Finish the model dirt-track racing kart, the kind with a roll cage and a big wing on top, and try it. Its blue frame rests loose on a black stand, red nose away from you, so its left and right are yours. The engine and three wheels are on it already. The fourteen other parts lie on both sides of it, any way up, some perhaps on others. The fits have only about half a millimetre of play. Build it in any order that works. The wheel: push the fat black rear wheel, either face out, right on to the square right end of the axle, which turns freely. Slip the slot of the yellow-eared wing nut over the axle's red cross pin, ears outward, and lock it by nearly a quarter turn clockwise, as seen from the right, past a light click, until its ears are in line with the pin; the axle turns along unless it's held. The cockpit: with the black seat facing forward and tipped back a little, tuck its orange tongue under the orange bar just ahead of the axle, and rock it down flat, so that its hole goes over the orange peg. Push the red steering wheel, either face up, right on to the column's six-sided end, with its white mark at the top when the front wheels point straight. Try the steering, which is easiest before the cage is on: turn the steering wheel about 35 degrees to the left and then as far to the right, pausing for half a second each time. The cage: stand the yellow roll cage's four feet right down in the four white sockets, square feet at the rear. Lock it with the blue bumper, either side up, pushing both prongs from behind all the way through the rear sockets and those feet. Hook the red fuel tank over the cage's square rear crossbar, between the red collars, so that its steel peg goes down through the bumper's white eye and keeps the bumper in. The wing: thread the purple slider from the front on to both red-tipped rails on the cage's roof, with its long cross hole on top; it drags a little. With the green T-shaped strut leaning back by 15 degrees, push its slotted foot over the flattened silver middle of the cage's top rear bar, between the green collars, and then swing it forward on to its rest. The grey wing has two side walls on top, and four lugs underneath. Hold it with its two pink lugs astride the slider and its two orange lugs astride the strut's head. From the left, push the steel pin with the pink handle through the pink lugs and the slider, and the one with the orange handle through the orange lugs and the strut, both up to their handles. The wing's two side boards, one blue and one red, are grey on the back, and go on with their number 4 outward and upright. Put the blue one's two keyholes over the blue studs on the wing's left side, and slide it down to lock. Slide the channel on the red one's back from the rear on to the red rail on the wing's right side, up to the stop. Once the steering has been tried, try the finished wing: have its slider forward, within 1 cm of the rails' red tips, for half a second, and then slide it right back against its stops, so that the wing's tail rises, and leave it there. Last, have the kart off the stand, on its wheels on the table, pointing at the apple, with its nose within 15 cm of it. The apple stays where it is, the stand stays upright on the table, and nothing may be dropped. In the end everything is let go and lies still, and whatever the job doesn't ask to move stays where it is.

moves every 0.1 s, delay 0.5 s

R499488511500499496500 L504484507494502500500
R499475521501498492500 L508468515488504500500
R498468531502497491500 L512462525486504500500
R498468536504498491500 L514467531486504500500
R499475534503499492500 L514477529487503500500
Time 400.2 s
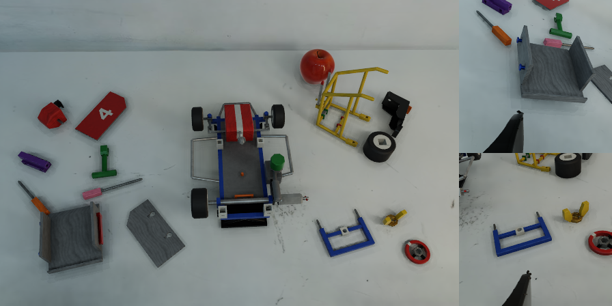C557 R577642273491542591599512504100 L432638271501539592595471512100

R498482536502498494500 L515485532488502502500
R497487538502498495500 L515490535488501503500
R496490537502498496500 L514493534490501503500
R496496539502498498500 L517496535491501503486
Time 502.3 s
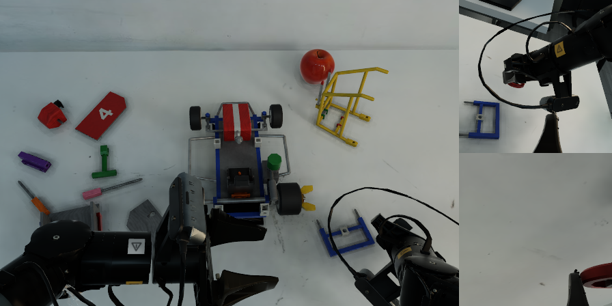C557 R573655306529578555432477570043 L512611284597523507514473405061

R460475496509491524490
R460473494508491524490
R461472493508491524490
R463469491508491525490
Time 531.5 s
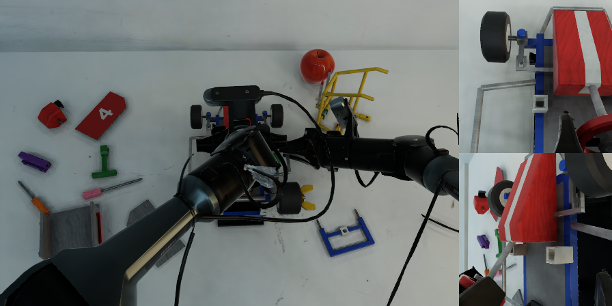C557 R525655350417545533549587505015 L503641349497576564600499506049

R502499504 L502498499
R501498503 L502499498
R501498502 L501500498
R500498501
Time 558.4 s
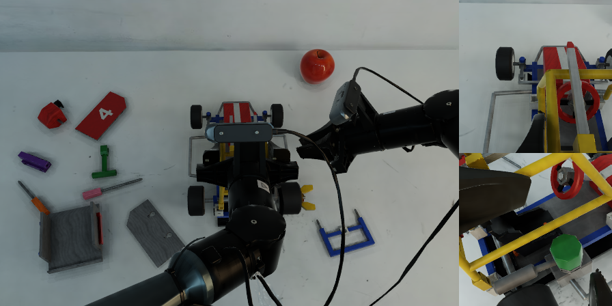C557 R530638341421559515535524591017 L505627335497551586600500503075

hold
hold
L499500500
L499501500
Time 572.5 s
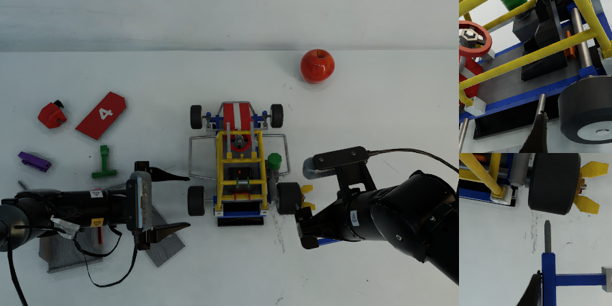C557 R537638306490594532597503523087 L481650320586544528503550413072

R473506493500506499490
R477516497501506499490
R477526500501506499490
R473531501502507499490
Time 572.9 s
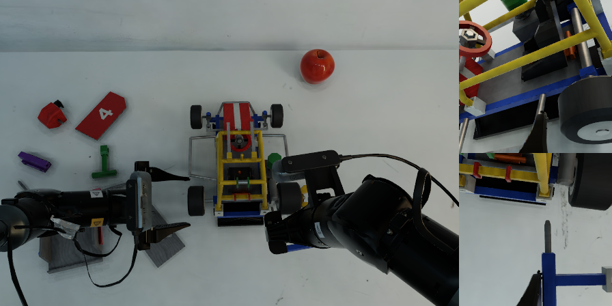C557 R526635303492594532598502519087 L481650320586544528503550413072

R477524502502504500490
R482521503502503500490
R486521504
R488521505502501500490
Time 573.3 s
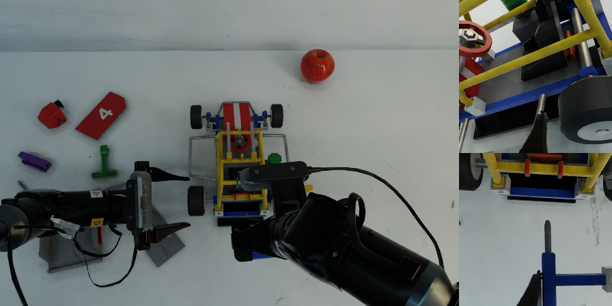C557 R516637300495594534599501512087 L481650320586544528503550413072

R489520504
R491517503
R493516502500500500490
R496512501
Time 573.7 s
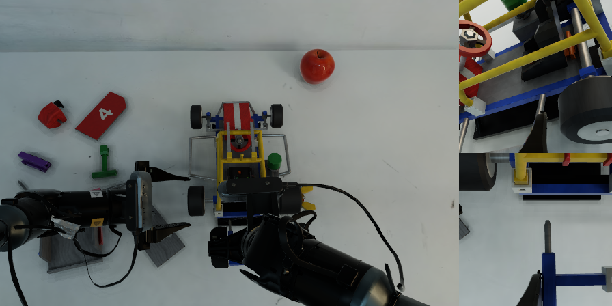C557 R509646300498593536600500506087 L481650320586544528503550413072

R497509503
R498508505
R497508508
R497507509
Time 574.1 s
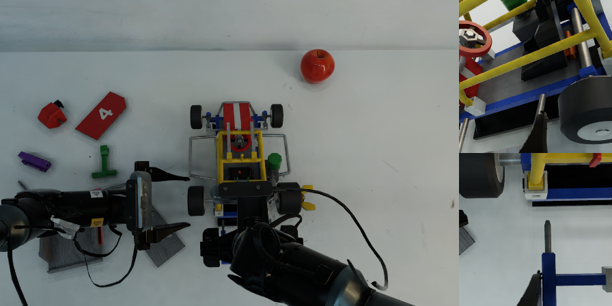C557 R506650302498593537600501505087 L481650320586544528503550413072

R498507508
R500506505
R500505503
R500505502
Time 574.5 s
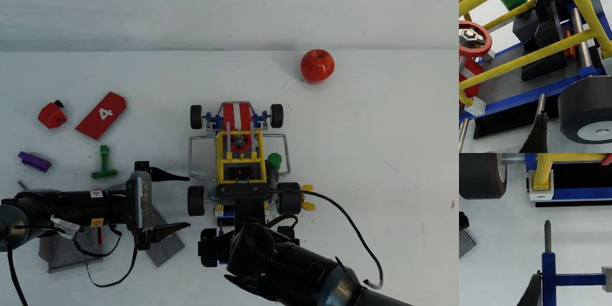C557 R505651302498593537600501504087 L481650320586544528503550413072

R500505502
R500505502
R500504502
R500503501
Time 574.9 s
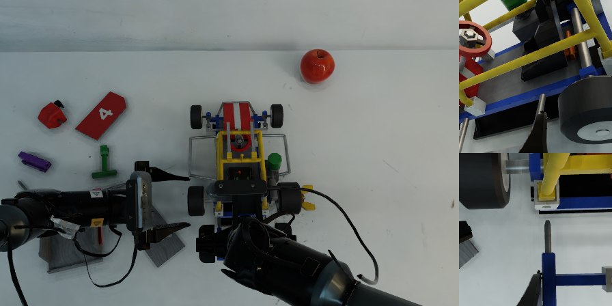C557 R505652304498593537600501504087 L481650320586544528503550413072

hold
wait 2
R500500501 L506503502
L511506504
R500500502501501500490 L513507506
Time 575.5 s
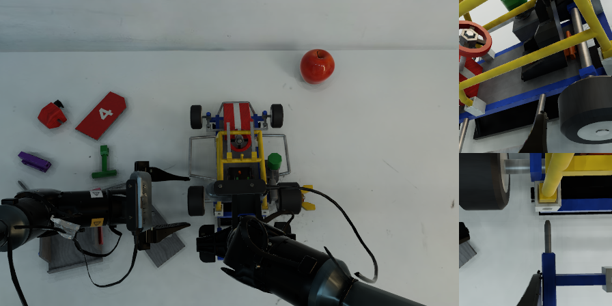C557 R505653304498593537600500505087 L481650320586544528503550413072

L514507507
R500500502 L511505508
L510504507
L509504507
L510505507
L510505507
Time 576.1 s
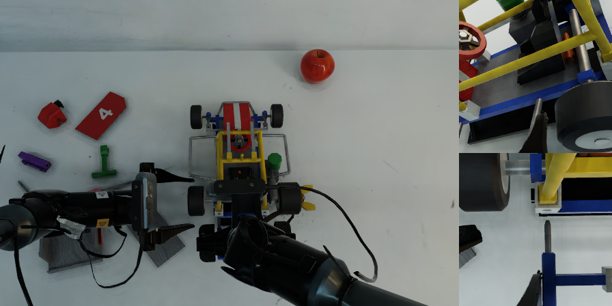C557 R505653304498593537600500505087 L483652320586544527503549413072

L508503506
L505502505
L503501505
L503500505
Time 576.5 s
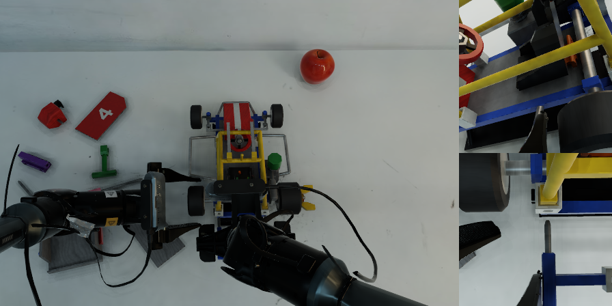C557 R505653305498593537600500505087 L486653321586544527503549413072

L503501504
L503501504
L502501503
L501500502
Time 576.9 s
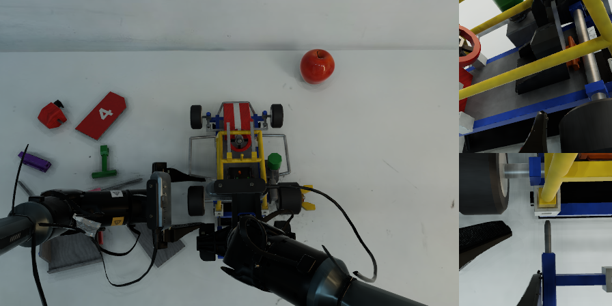C557 R505653305498593538600500505087 L488654321586544527503549413072

hold
L500500501501500500460
L500500500501500500460
L500500500500500500460
L500500500500500500460
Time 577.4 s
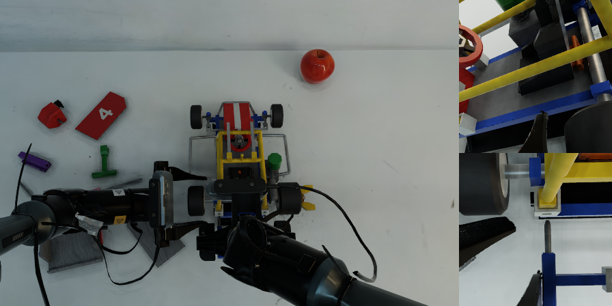C557 R505653305498593538600500505087 L488654322585544528503550413072

L500500500500499500460
L500500500500500500460
hold
R500500500
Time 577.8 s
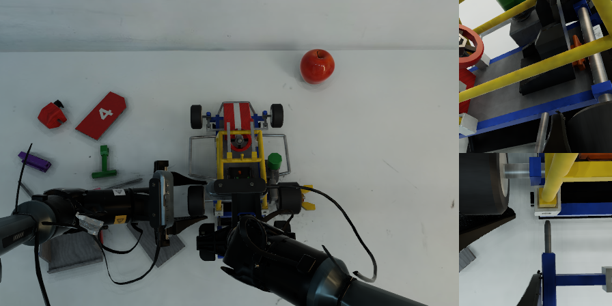C557 R505653305498593538600500505087 L488654322585544528503550413054

R499499502
R499499505
R500500506
R502501505
R502500505
R502500507
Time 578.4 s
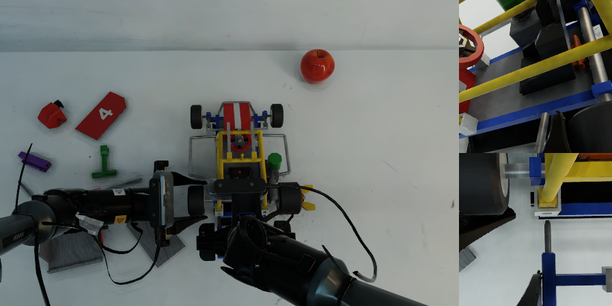C557 R505653305498593538600500505087 L488654322585544528503550414054

R502500508
R502500509
R502499511
R503499512
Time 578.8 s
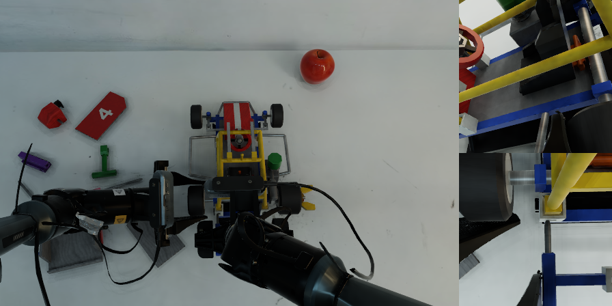C557 R504653306498592538600501505087 L488654322585544528503550414054

R503498513
R503498513
R503498514 L500500498
R503498515 L501500498
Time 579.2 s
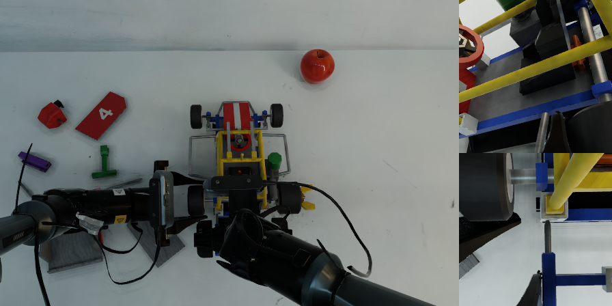C557 R504653306498593537600500505087 L488654323585544528503550414054

R503497516 L501500498
R503497517502501502490 L501500497
R503497517502501502490 L501500497
R504497516503501502490 L501500497
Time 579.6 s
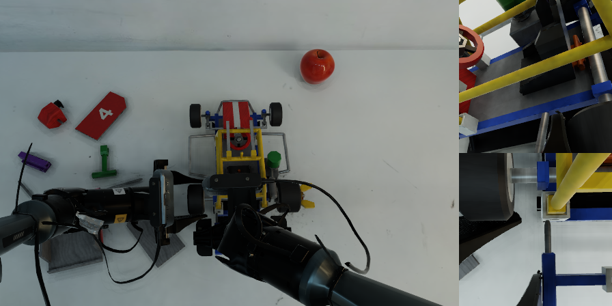C557 R504654307498593536600500505087 L488654323585544529503551414054

R504497516503502502490 L501500497
R503497516503502502490 L501500497
R503497516503501502490 L501500497
R504497516503501502490 L501500497
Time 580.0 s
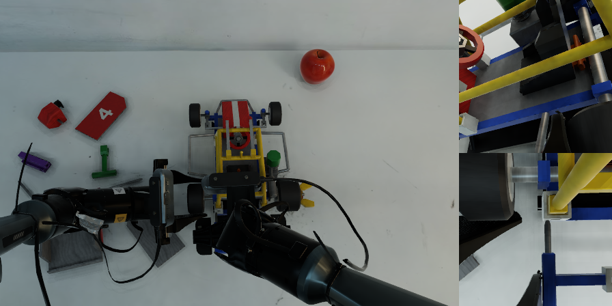C557 R504654307499594535600499506087 L488654324585544530504551414054

R504497516503501502490 L501500497
R503497516503501502490 L501500497
R503497511503501502490 L501500498
R502498506502501501490 L501500498
R502499504 L501499498
R502499501 L501500498
R501499498501500501490 L501500498
R501499496
R501498493500500500490
R501498492
R501498494
R501498495
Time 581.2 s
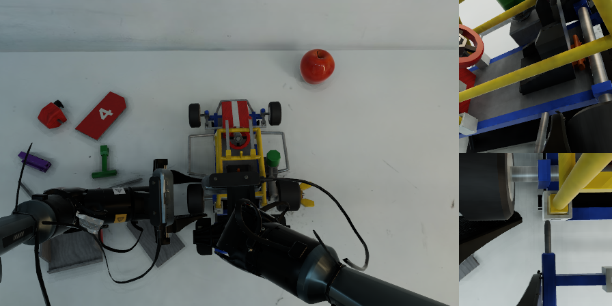C557 R504654307498594535600499506087 L488654323585544530504550414054

R501498496
R502498496
R502498496
R502498496
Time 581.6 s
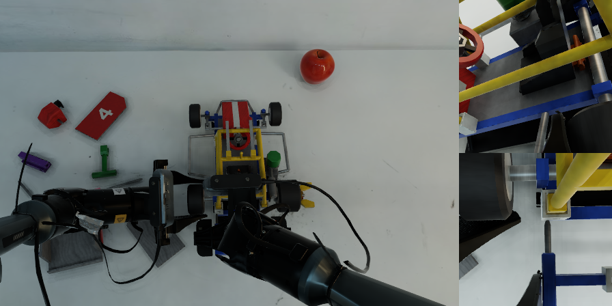C557 R504655307498594535600500505087 L488654323585544529504550413054

R501498497
R501499498
hold
hold
hold
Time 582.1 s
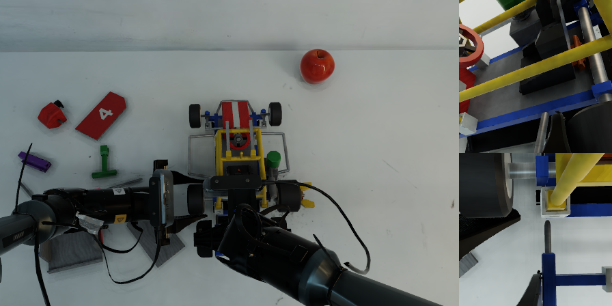C557 R504654306498594535600500505087 L488654323585544529504550413054

hold
R502498500502500500490
R504496501504500501490
R503497502504500501490
R499498503503500502490
R497499503
R496499502
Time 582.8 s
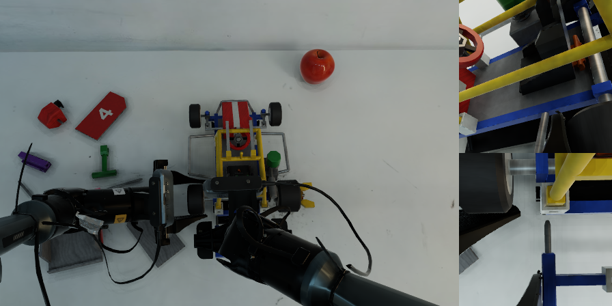C557 R504654305498593536600500506087 L488654323585544529504550413054

R497499501
R497499502
R497500501
hold
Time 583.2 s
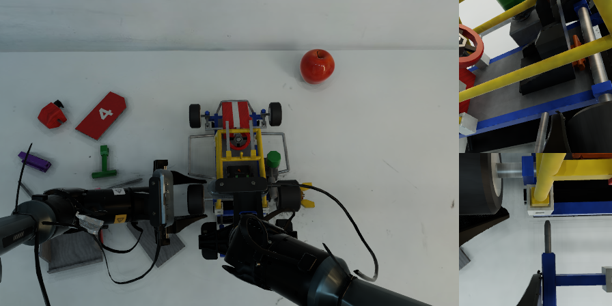C557 R506653306499592538600499505087 L488654323585544529504550413054

hold
hold
hold
hold
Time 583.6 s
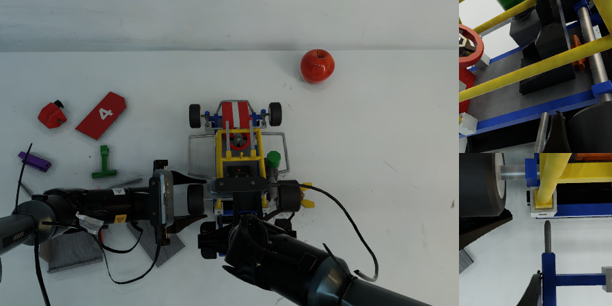C557 R505653306498592539600500505087 L488654323585544529504550413054

R500500500
R500500501
hold
R500500502
R500500503
R499500505
R499500506
R499500506
R500501507
R501501507
R501501508
R501501510
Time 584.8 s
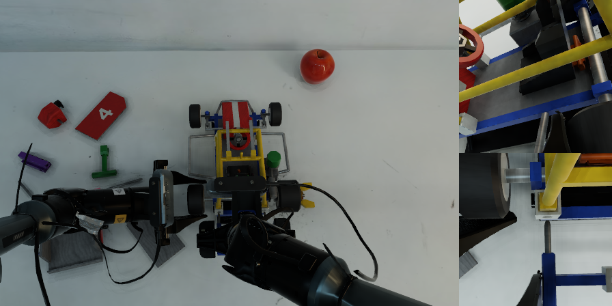C557 R505653306497592539600501505087 L488654323585544529504550413054

R501501511
R501501513
R501500514
R501500516
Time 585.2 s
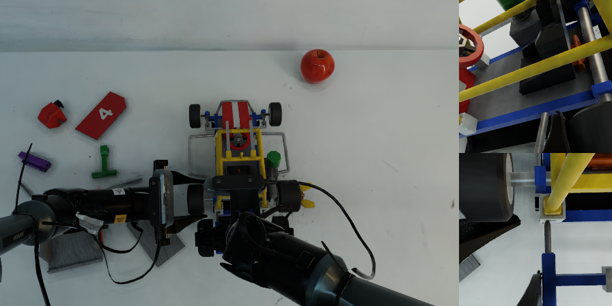C557 R504653307497592539600501506087 L488654323585544529504550413054

R502500517
R502499518
R502499520
R502499520
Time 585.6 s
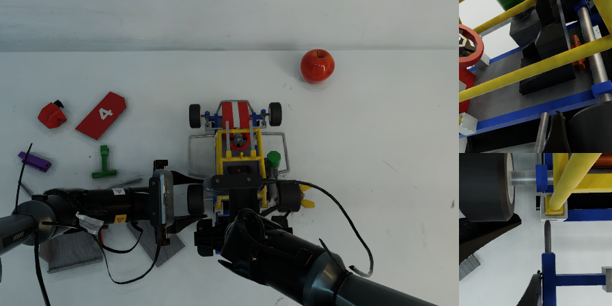C557 R504653307498593538600500506087 L488654323585544529504550413054

R502498519
R502498519503501501490
R502498518503501501490
R502498518503501502490
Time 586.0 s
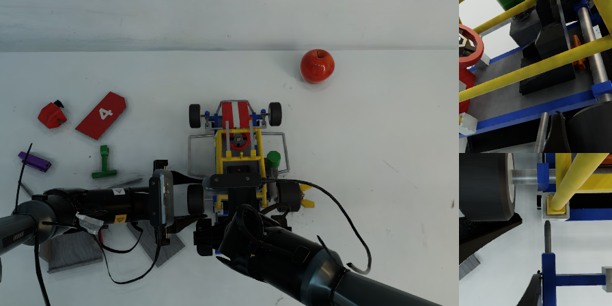C557 R504653307498593537600500506087 L488654323585544529504550413054

R502498518503501502490
R502498518503501502490
R502498519503501502490
R502499514503501502490
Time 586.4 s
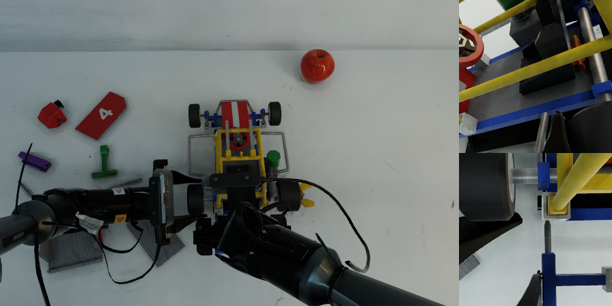C557 R504653307498593536600499506087 L488654323585544529504550413054

R502499510
R502499507502501501490
R502499505
R502498502
R502499499501500500490
R502498499
R503498499
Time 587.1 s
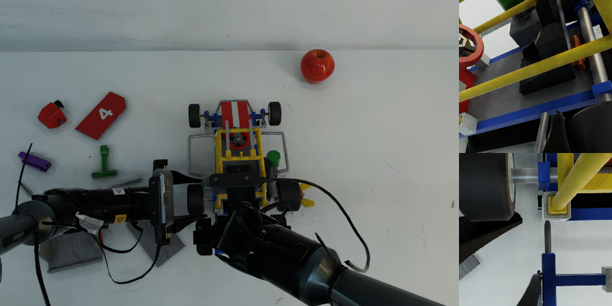C557 R504654307498593536600500506087 L488654323585544529504550413054

R504498499502500501490
R503498500
R502499500
hold
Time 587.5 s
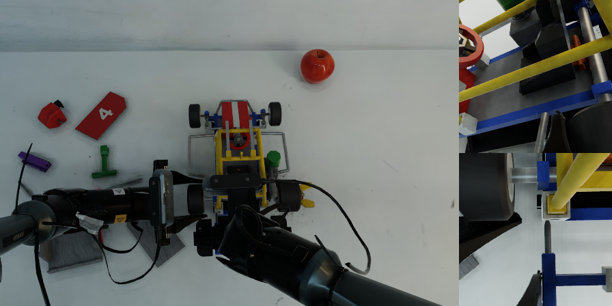C557 R504654307498593537600500506087 L488654323585544529504550413054

hold
hold
hold
hold
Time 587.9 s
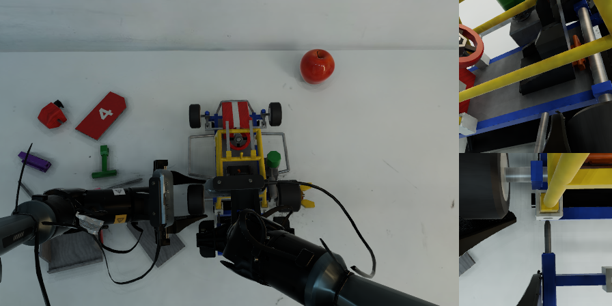C557 R505654307498593538600500506087 L488654323585544529504550413054

hold
hold
R500500499
R500499498
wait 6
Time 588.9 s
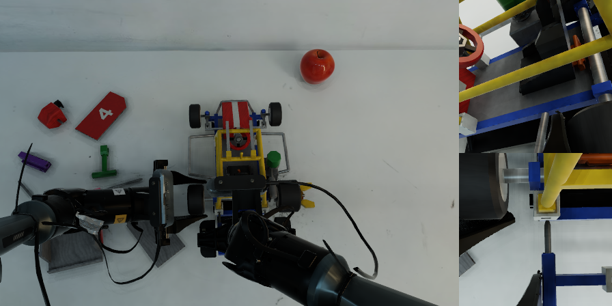C557 R505653306497592538600500506087 L488654323585544529504550413054

R500501500
R499501501
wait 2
R499500502
R499500503
R499500505
R500501505
R500502505
R500502507
R499502508
R500501509
R500500509
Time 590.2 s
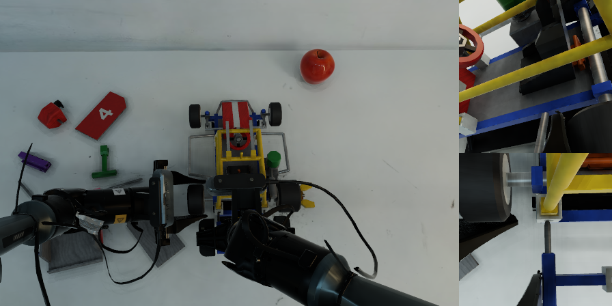C557 R505652307497592539600501506087 L488654323585544529504550413054

R499500508
R499500509
R499500509
R499499509
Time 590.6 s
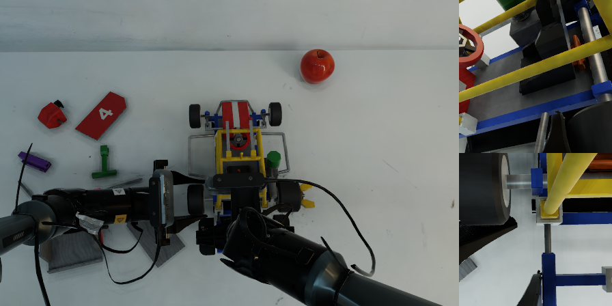C557 R505653308498592538600500506087 L488654323585544529504550413054

R499500507
R499500506
R499499505
R499499504
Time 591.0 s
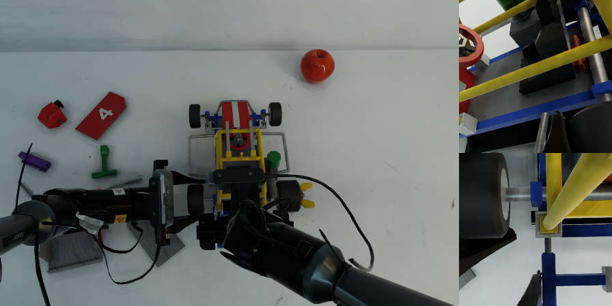C557 R505653310498592539600500506087 L488654323585544529504550413054

R499499502
R499499502
R499500502
R499500502
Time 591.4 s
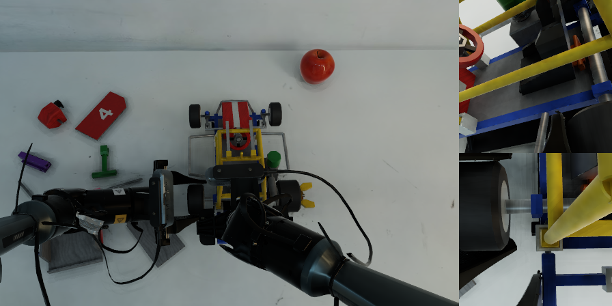C557 R505653311498592539600500506087 L488654323585544529504550413054

R499500502
hold
hold
hold
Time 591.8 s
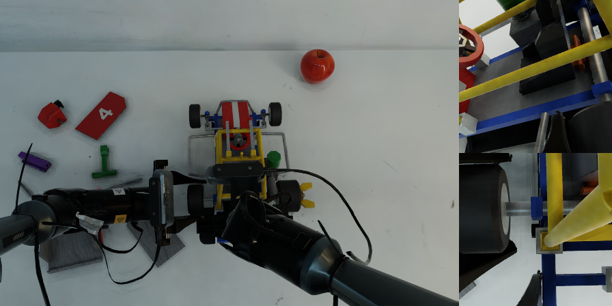C557 R505653312498592538600500506087 L488654323585544529504550413054

hold
hold
R499500501500500501514 L500500500500500500517
R499500501500500501511 L500500500500500500517
